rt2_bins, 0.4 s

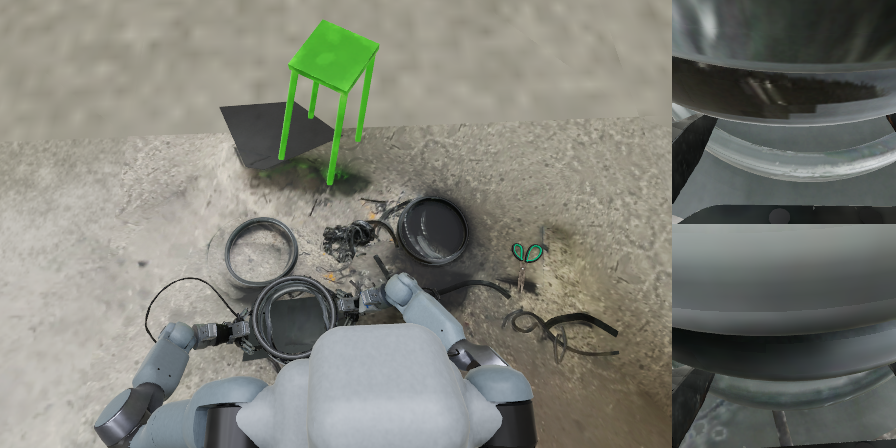R 256 86 41, -15 79 -60, 98 19 0, 101. L 224 284 47, 14 -79 -59, -99 -17 0, 101. Camera 55 38 1460, 35 0 -94, -4 -100 -2

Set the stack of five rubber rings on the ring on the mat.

0 128 128 128 129 127 129 0 128 128 127 129 128 129 0
